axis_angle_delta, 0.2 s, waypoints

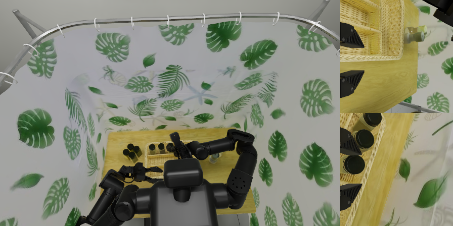R 373 6 158, 60 22 -77, 34 -94 -1, 55. L 181 98 117, 0 -87 -49, -100 0 0, 43. Camera -104 44 1245, 56 -3 -83, -7 -100 -2

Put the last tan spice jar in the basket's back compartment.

right position: 0.9 -3.9 2.5; rotation: 0.27 -0.96 0.00 4.7; gripper: 5.5
left position: 0.1 2.1 3.3; rotation: 0.60 -0.79 -0.12 0.5; gripper: 4.5
